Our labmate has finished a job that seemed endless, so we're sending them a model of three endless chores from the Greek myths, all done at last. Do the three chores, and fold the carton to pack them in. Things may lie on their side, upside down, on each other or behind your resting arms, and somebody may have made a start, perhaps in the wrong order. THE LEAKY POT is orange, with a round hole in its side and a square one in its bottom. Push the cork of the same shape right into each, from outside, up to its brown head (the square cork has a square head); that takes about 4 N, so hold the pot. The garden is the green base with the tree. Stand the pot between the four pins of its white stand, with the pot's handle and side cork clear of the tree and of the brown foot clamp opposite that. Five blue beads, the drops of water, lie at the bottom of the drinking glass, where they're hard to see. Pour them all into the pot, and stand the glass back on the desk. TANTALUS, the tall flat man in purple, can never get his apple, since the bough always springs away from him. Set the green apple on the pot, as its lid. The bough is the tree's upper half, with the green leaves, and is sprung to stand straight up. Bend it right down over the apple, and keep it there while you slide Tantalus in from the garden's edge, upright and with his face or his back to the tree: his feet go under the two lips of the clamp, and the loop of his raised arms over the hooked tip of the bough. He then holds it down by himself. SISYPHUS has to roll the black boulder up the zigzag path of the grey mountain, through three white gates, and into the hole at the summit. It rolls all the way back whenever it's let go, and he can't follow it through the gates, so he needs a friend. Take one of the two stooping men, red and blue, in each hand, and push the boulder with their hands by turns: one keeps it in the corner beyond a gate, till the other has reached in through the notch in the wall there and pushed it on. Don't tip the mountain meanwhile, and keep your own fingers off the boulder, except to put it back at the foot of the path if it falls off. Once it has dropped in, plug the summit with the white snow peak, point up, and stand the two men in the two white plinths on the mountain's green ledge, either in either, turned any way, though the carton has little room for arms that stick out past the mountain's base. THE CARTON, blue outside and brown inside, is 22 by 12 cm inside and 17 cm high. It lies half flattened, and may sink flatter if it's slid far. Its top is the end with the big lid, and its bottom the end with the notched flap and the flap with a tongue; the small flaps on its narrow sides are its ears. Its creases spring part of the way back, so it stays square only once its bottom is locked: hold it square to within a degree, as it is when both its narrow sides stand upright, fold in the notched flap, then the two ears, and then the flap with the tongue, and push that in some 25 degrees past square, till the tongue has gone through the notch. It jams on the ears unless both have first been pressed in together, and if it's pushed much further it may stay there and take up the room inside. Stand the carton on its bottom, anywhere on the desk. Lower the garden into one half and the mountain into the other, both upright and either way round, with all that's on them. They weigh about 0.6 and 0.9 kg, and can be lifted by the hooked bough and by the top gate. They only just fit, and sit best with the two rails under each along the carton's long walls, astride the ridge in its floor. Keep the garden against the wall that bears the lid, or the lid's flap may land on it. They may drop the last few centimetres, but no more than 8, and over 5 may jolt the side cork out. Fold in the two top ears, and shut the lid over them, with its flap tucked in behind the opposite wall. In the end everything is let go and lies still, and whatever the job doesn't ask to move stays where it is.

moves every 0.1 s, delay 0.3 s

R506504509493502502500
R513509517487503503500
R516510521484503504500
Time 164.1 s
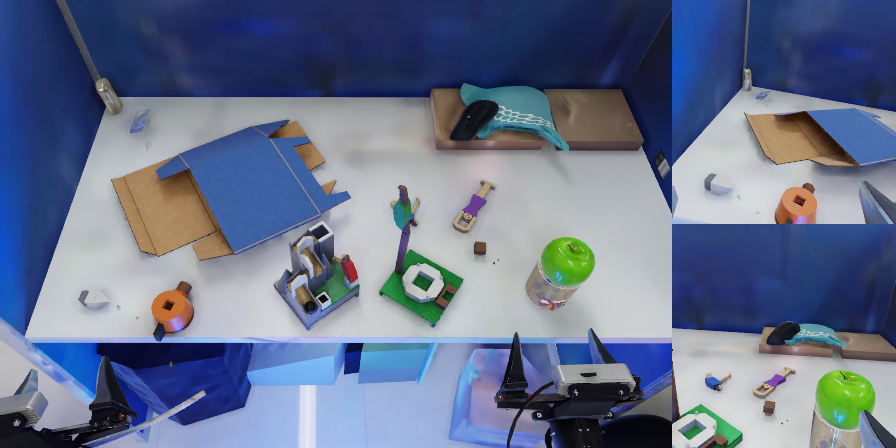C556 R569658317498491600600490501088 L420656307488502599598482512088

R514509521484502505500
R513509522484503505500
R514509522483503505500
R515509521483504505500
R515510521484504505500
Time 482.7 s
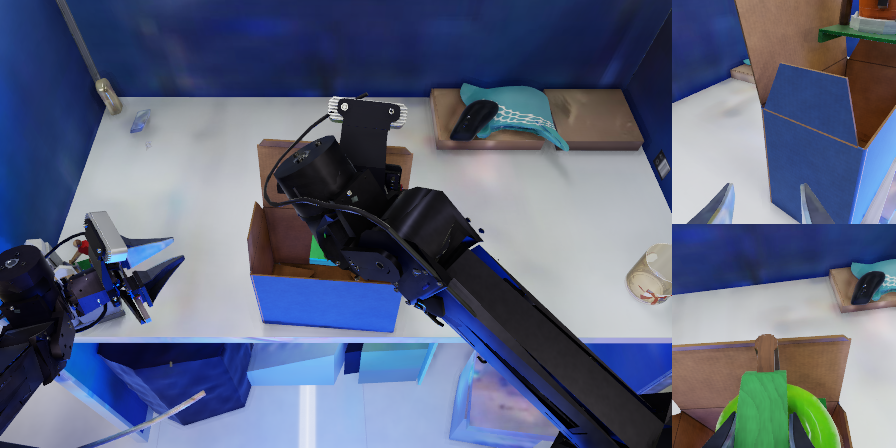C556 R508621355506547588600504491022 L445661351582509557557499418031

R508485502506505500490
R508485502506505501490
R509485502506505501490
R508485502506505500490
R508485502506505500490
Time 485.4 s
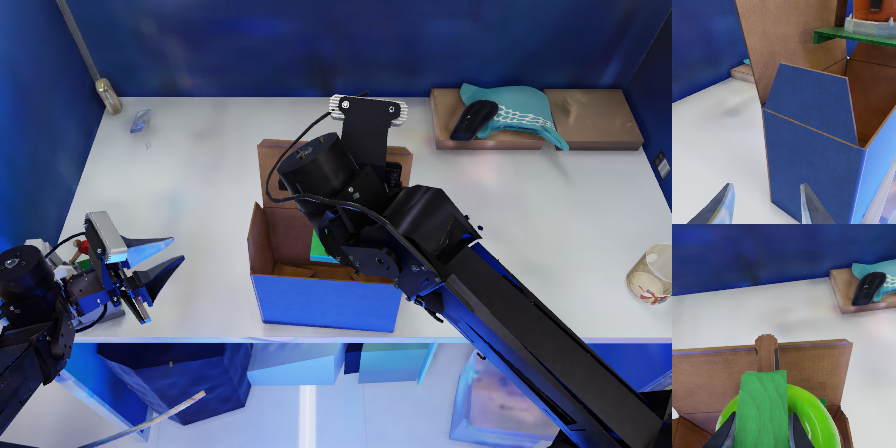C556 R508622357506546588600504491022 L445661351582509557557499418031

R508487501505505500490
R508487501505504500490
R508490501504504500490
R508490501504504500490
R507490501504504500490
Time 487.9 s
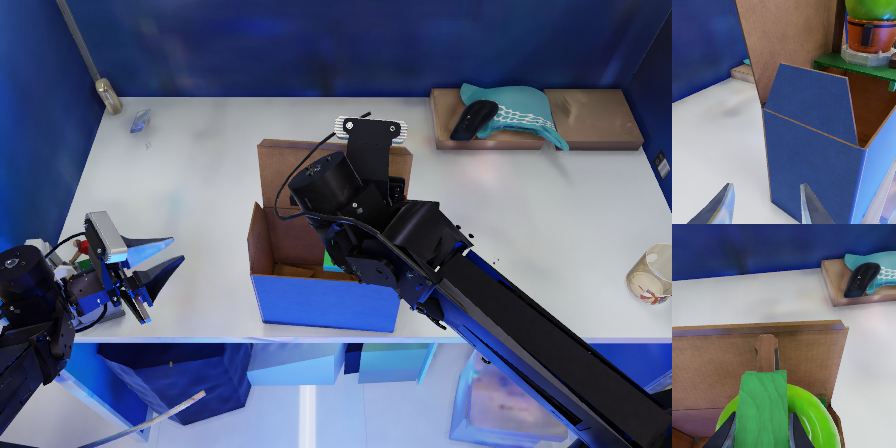C556 R511632359509548587600499490022 L445661351582509557557499418031

R504492500
R504491500
R503494499501500501490
R503496499500499501490
R503500499
R503504499
R503506501
R502506502
R503505502503501501490
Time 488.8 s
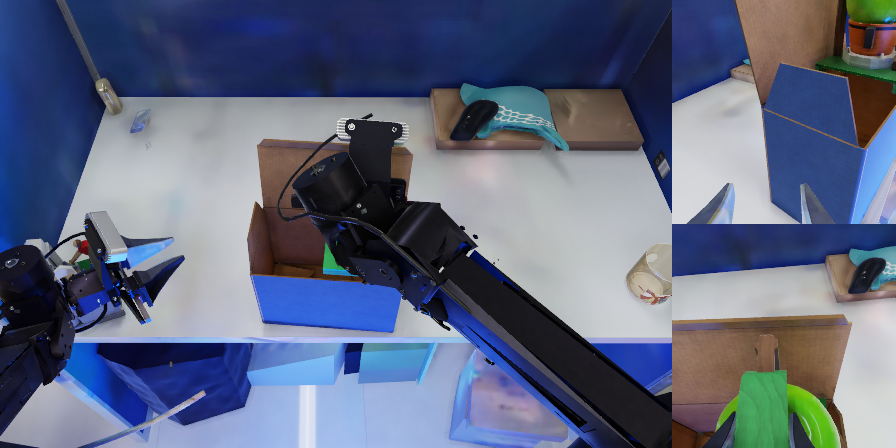C556 R511633359507550587600500492022 L445661351582509557557499418031

R503505502503501501490
R503503502503501501490
R503501502503501501490
R503499502504501501490
R503499502504501501490
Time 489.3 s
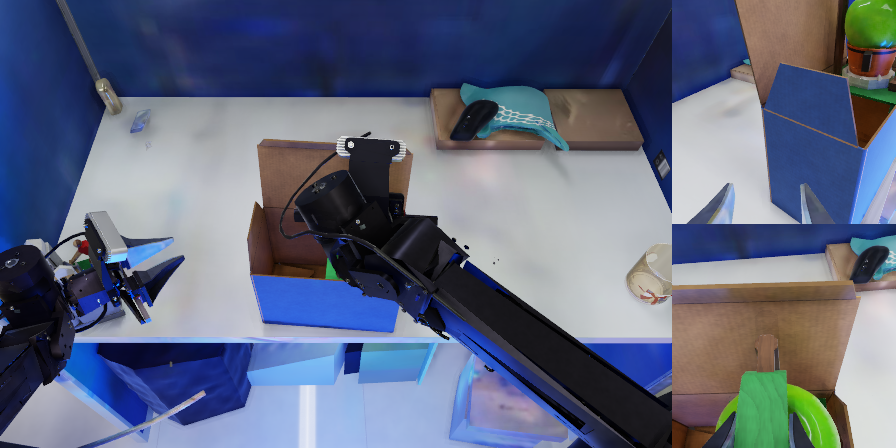C556 R511641359507550586600499492022 L445661351582509557557499418031

R503499502503501501490
R503499502503501501490
R503497501503501501490
R502494501503501500490
R502492501503501501490
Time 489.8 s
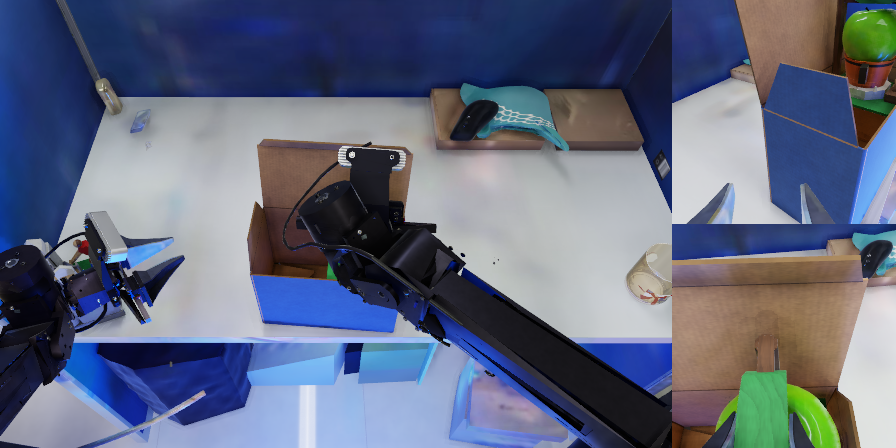C556 R511645359507550586600500492022 L445661351582509557557499418031

R502491501503501501490
R502491501503501501490
R502492500503501500490
R502492501503501500490
R503491501503502501490
R503491501503502501490
R503492501503502500490
R504502501503502500490
R505513501504502501490
R505520501504502500490
R504518502504502501490
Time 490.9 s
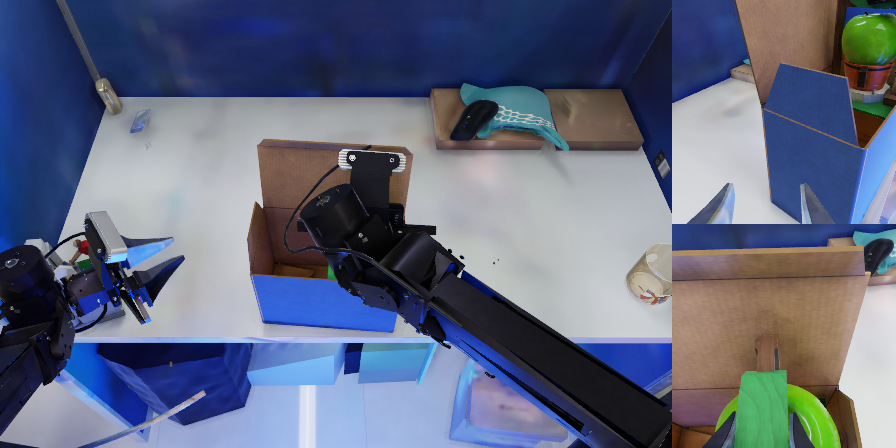C556 R511646359507550586600500492022 L445661351582509557557499418031

R504515503505502501490
R503514504505502502490
R502514504505502501490
R502511504504502501490
R502508504504502501490
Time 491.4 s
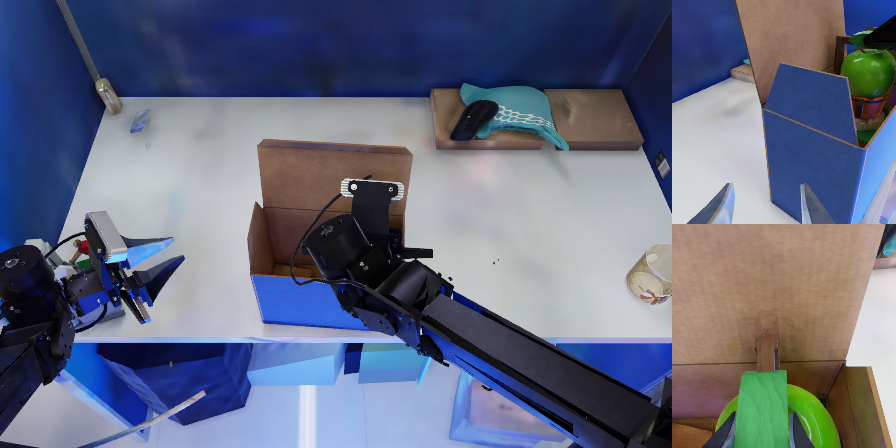C556 R512659359507550587600500492022 L445661351582509557557499418031

R502507504503502500490
R502506503503502500490
R502504502503502500490
R502501502503502500490
R502500503503502500490
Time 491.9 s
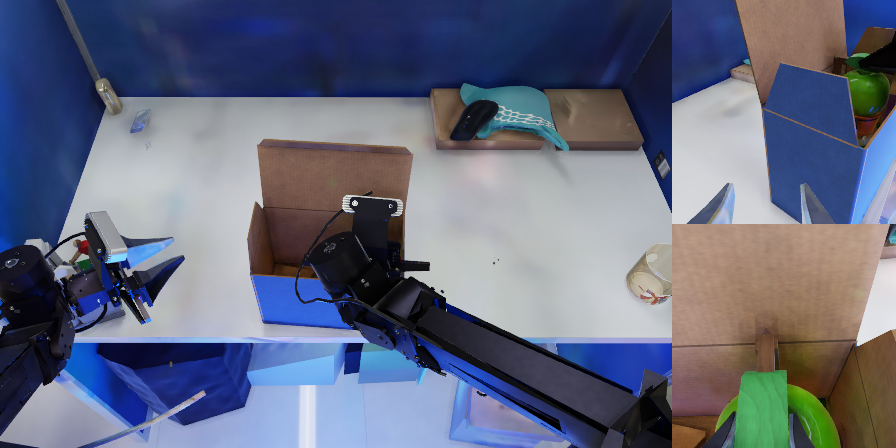C556 R512667359507548587600501492022 L445661351582509557557499418031

R502501503503502500490
R502503502503502500490
R502502502
R502498503502502500490
R502495503503502500490
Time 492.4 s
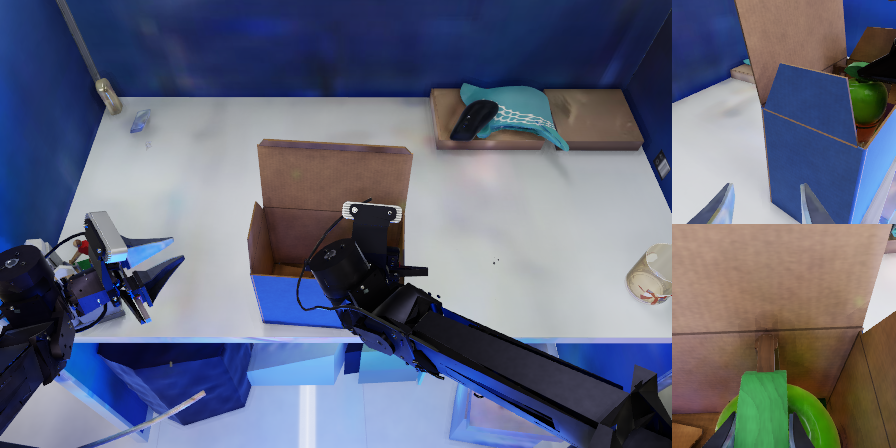C556 R512670359507548587600501492022 L445661351582509557557499418031

R502495502503502500490
R502494502503502500490
R503495502502502500490
R503495502502502500490
R502495502
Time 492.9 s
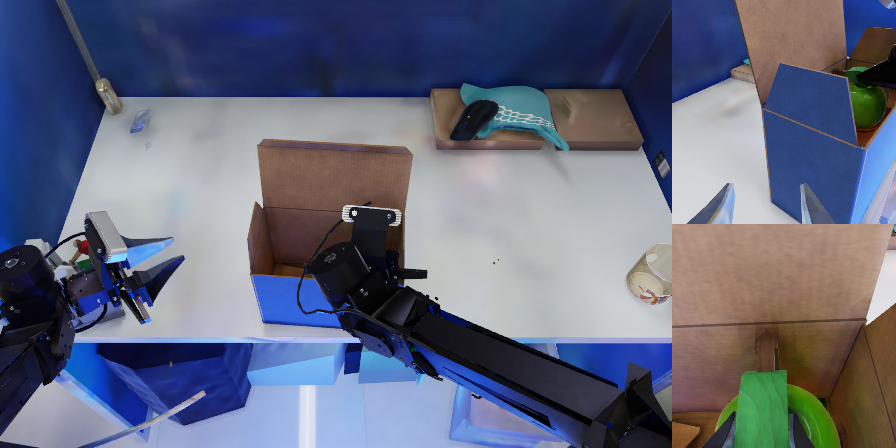C556 R512672359507548587600501492022 L445661351582509557557499418031

R502495502
R502495502
R503495502
R502495502
R502495502
R503495502
R503495502
R503496502 L505496497498494503500
R504496501 L510492493495489505500
R505496501 L513491491493486506500
R506497501 L511495491492484506500
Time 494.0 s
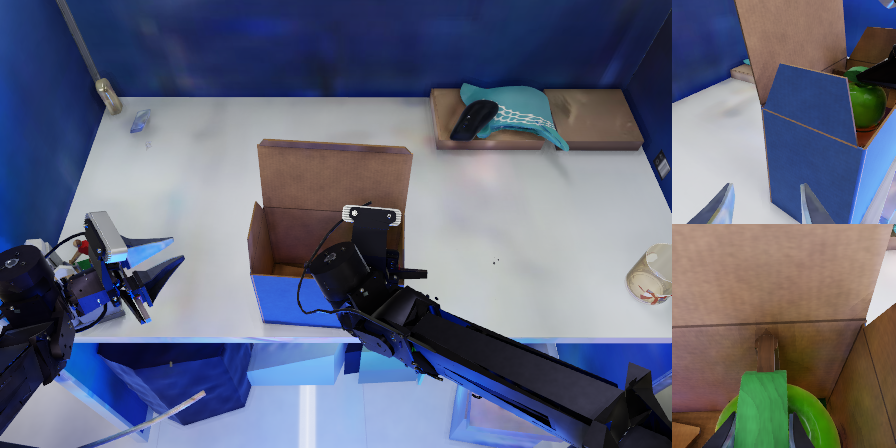C556 R512672359507548587600501492022 L445661351582509557557499418031

R503496501502501500521 L510496492491483506500
R501495502502501500521 L510496492491483506500
R499496501502501499517 L509496492491483506500
R497510497497499497500 L509494492491483506500
R497501492494498497500 L510495494491483505500
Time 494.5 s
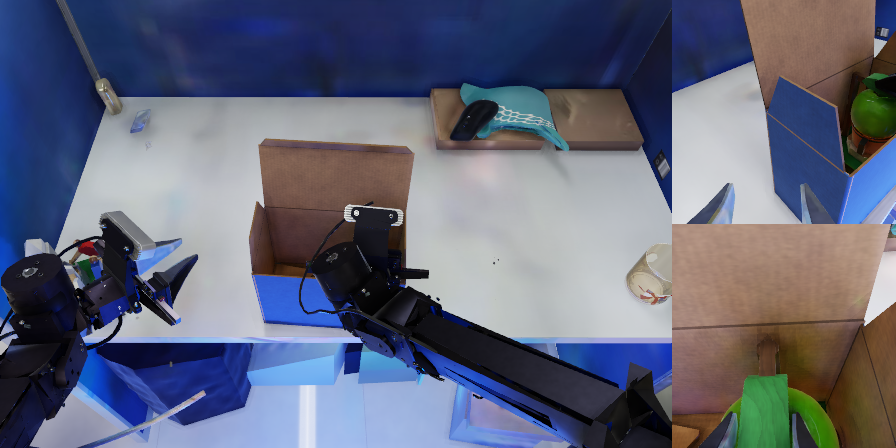C556 R513670360507546589600503490032 L452655346565523573575499433031

R495487489493497497500 L510497495491483505500
R496480483492497497500 L510499498491484504500
R498481479492497496500 L510499499492484503500
R500493481492497496500 L507501501494488502500
R502493479493497496500 L507503501494488502500
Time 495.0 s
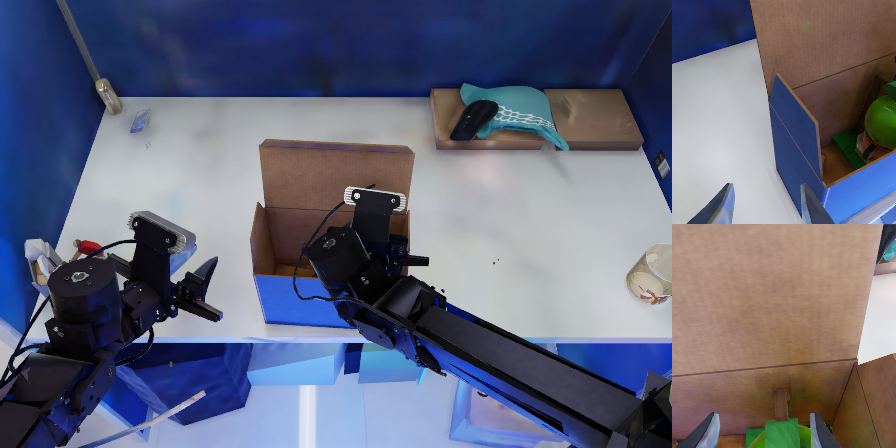C556 R512659360507543590599506489042 L459652343544537582588500453031

R503489477494497496500 L510502502494488501500
R502487476495497496500 L511502502494489501500
R514497479498491496500 L511502502493487502500
R524507480500484496500 L514502502492484502500
R526510486503479498500 L514507507492484502500
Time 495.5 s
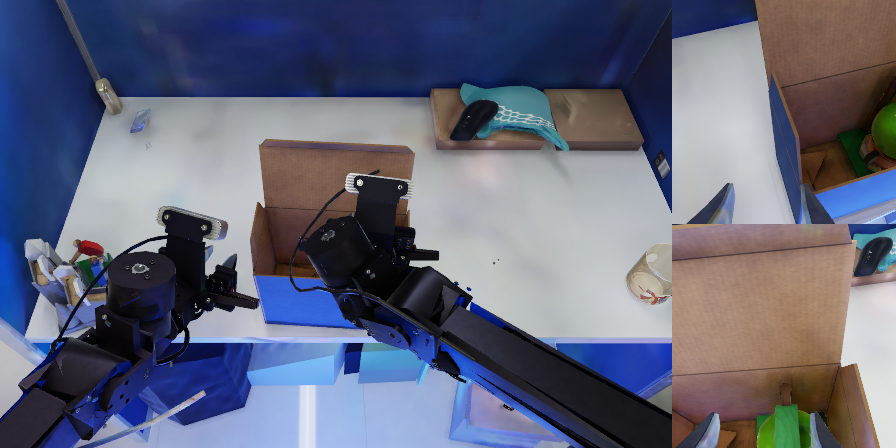C556 R512645352505544590599506491042 L465651343528547584595499469031

R523513490504477499500 L512511512492485502500
R521518491504476498500 L506516518495490501500
R519518491504475498500 L501517521499495501500
R518518491505474499500 L501517524
R517520490505474499500 L502516526
